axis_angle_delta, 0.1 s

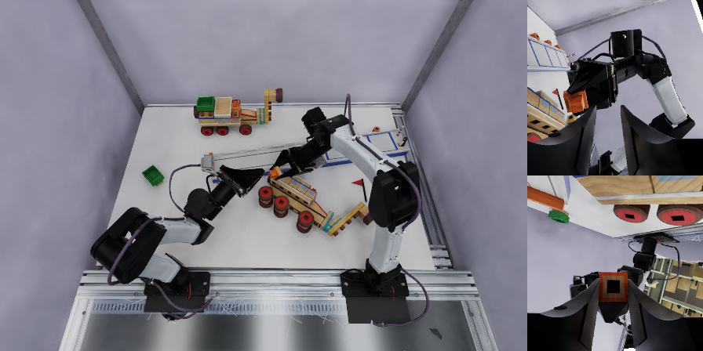R 301 -9 184, -14 66 -74, -87 -44 -23, 31. L 272 49 233, 73 -65 21, -31 -3 95, 29. Camera -173 15 960, 51 2 -86, 1 -100 -2

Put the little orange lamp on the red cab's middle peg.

right position: 0.0 0.0 0.0; rotation: 0.89 0.42 0.20 0.1; gripper: 0.0
left position: 0.5 -0.3 -3.1; rotation: 0.63 0.77 0.07 7.4
